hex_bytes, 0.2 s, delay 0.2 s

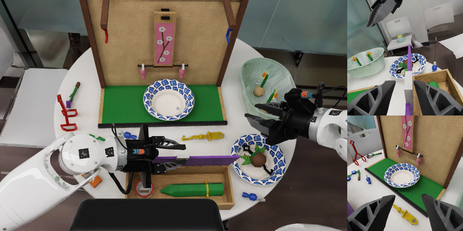R 242 594 399, -61 47 63, 72 0 69, 32. L 63 656 301, 92 32 22, 12 31 -94, 23. Camera 847, 5 84 54, 100 -6 0

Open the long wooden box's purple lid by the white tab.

8008008008008008008797F57888137E17CA76CB22
